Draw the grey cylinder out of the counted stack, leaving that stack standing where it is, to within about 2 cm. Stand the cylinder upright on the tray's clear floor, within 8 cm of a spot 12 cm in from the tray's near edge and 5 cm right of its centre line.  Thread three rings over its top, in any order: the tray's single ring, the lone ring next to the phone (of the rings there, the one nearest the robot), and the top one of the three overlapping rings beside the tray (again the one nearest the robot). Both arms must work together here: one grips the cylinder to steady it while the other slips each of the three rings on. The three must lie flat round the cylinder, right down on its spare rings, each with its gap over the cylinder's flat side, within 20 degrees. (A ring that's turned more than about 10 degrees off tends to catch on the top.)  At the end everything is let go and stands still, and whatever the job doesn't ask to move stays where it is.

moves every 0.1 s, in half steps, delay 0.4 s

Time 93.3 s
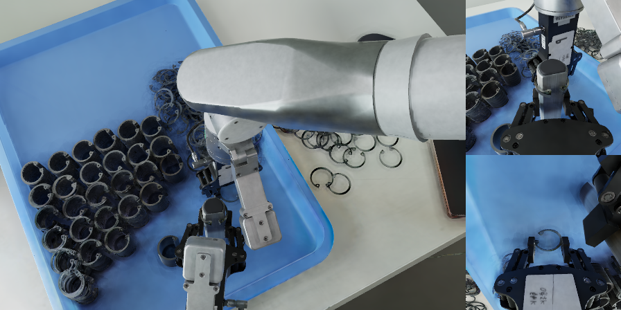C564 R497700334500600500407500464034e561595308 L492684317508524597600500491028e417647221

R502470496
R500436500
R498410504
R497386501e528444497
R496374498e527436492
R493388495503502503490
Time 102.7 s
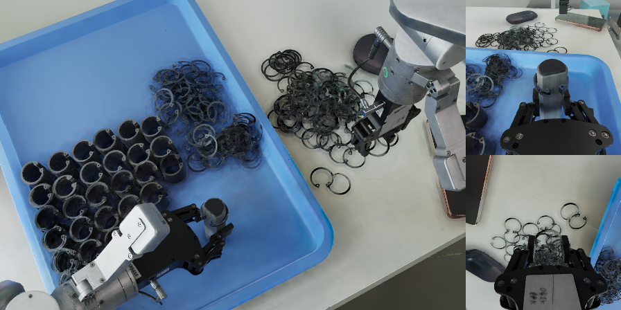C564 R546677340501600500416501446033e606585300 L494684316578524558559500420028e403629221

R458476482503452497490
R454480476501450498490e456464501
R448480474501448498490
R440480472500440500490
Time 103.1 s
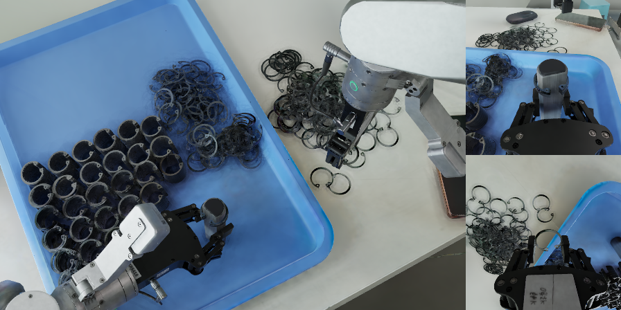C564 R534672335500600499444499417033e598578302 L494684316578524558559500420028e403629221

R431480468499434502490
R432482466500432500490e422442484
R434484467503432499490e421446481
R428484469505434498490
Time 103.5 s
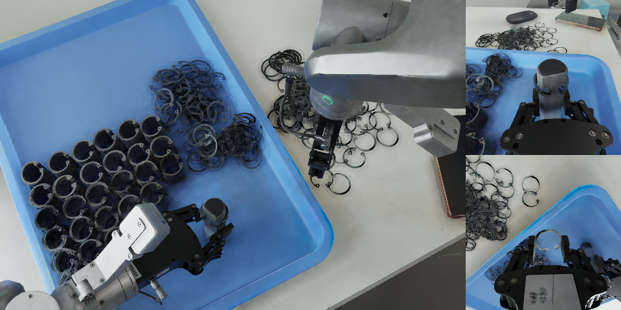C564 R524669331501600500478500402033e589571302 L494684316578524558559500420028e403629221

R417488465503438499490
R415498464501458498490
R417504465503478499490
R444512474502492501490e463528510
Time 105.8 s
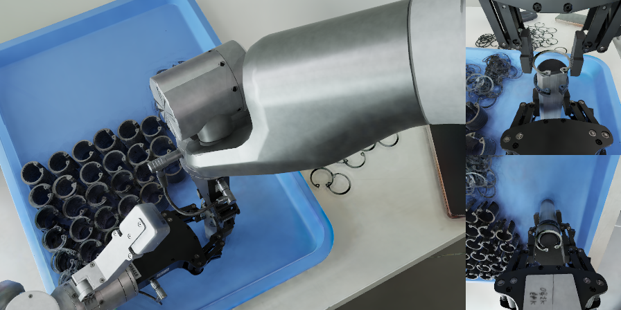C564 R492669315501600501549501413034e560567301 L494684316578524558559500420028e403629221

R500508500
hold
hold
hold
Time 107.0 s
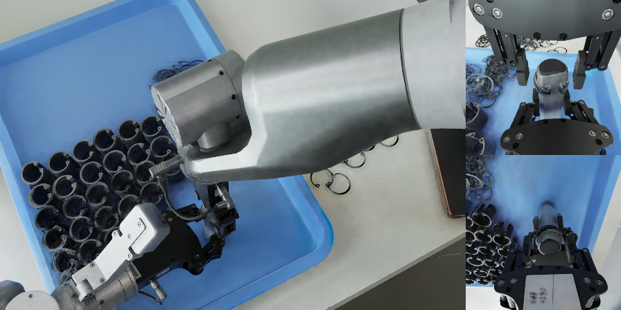C564 R492673315501600500549500413045e560571303 L494684316578524558559500419028e403629221

R500468500 L499500502500500500523
R502448501 L499500502500500500520
R506436502 L500500500500500500505
R528442512 L488496493
R549456519 L477492483
R549474517 L459490474
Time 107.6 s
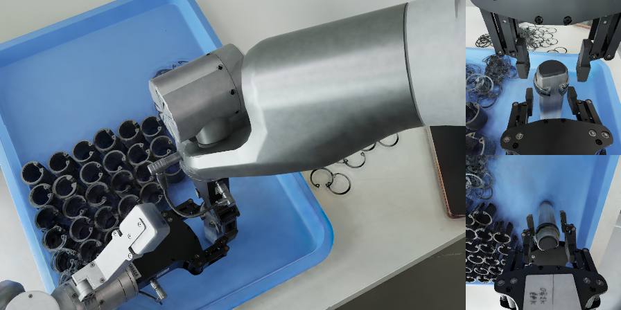C564 R492669315502600500549499413045e561568302 L494684316578524558559500419047e403628221

R535484510 L453488467
R517492505 L460492472
R506496502 L472494479
L487496490
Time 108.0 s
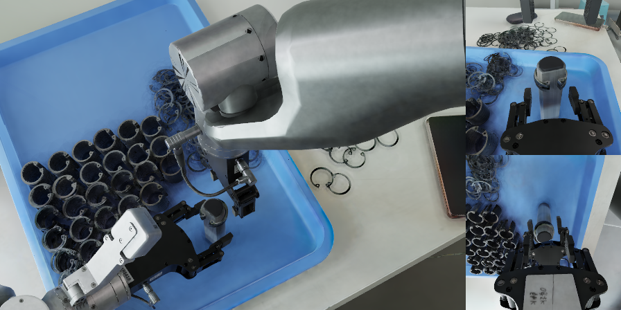C564 R498660317501600500549500413045e567562300 L491683314578524557559500419050e402627218

L494500498
hold
hold
hold
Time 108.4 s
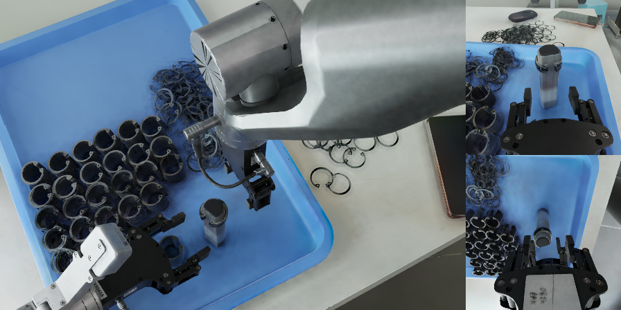C564 R501658318501600500549500413045e570560299 L484681309578524558559501419050e400623213

hold
hold
hold
hold
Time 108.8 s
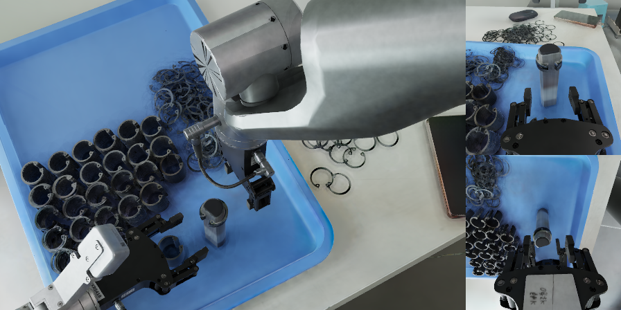C564 R501658318501600500549500413045e570560299 L484681309578524558559501419050e399622212

hold
hold
hold
hold
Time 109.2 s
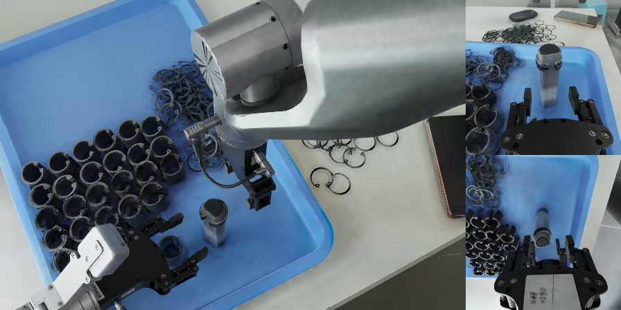C564 R501658318501600500549500413045e570560299 L484681309578524558559500419050e399622212

hold
hold
hold
hold
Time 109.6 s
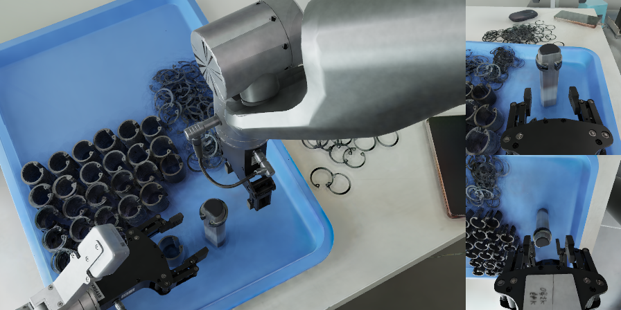C564 R501658318501600500549500413045e570560299 L484681309578524558559500419050e399622212

done
